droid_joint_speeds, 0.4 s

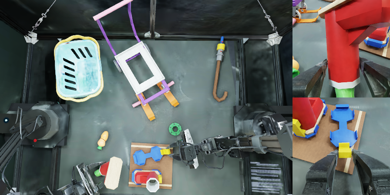R joints 16 11 60 3 -42 -2, -109 -82 49, -22 84 -50, 97 26 1, 22. L joints -69 33 39 77 80 -162, -186 185 48, 49 -85 -21, -87 -50 0, 48. Camera 3 7 866, 15 2 -99, 1 -100 -1

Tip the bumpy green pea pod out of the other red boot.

[0.00, 0.00, 0.00, 0.00, 0.00, 0.00, 1.00, 0.22, -0.22, 0.06, 0.18, -0.05, 0.18, 0.95]
